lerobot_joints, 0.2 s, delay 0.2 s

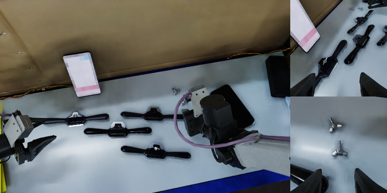R joints 15 98 28 26 3 3, 357 -141 33, 70 13 -70, 19 -98 0, 38. L joints 32 118 74 -63 63 109, 349 272 111, 36 -83 -44, -91 -40 1, 53. Camera 112 50 739, 41 -8 -91, -19 -98 0
{"right_j1.pos": 15.3, "right_j2.pos": 98.1, "right_j3.pos": 27.6, "right_j4.pos": 25.8, "right_j5.pos": 3.4, "right_j6.pos": 3.3, "right_grip.pos": 43, "left_j1.pos": 32.4, "left_j2.pos": 118.5, "left_j3.pos": 73.9, "left_j4.pos": -62.7, "left_j5.pos": 62.8, "left_j6.pos": 108.6, "left_grip.pos": 59}

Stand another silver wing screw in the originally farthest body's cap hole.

{"right_j1.pos": 14.8, "right_j2.pos": 97.6, "right_j3.pos": 27.4, "right_j4.pos": 29.8, "right_j5.pos": 3.2, "right_j6.pos": 2.4, "right_grip.pos": 42, "left_j1.pos": 32.4, "left_j2.pos": 118.5, "left_j3.pos": 73.9, "left_j4.pos": -62.7, "left_j5.pos": 62.8, "left_j6.pos": 108.6, "left_grip.pos": 58}
